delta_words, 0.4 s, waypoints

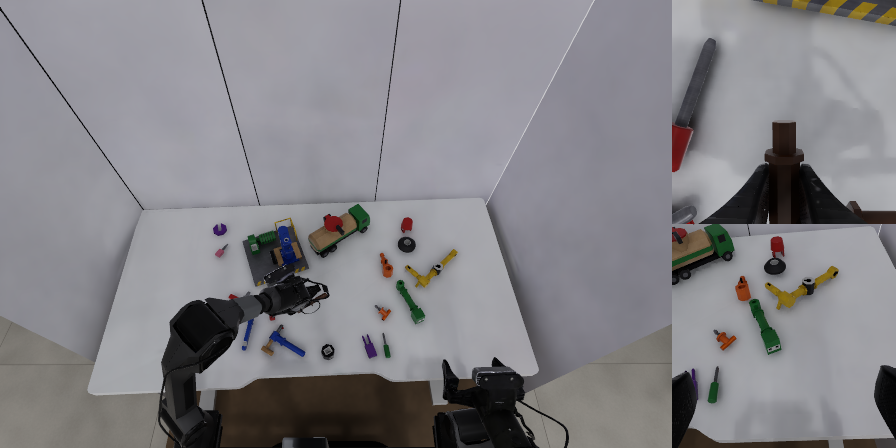R 276 824 199, -7 52 85, 100 5 5, 100. L -119 1025 421, -9 96 27, 87 -5 49, 16. Camera 1071, 0 83 56, 100 1 0

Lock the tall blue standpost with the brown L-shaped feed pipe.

R right 0 L left 122 up 32 away 31 tipaway 10 cw 4 tipleft 7 close 2
